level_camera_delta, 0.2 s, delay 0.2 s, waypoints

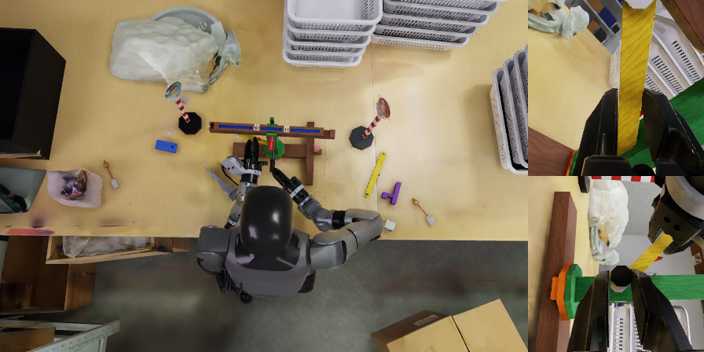R 29 1244 294, -70 3 72, -4 -100 1, 15. L -34 1185 368, 8 0 100, 68 -74 -5, 18. Camera 1340, 0 98 22, 100 0 0

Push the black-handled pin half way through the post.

R501500508500500500485 L500500500500500501482
